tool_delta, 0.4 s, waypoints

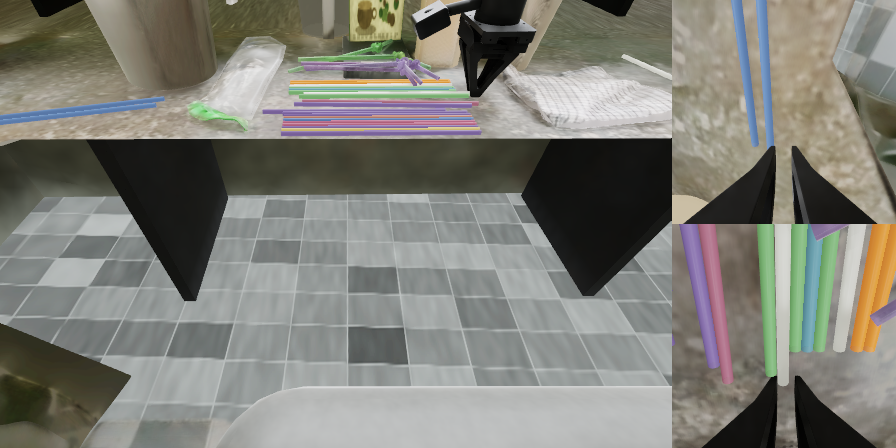R 211 213 496, 1 100 0, -2 0 100, 11. L -462 177 372, -8 97 24, 25 25 -93, 10. Base. Camera 225, 0 72 70, 100 0 0

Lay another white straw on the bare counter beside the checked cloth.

R507500500500500500493 L506504493501500500502 B500500500
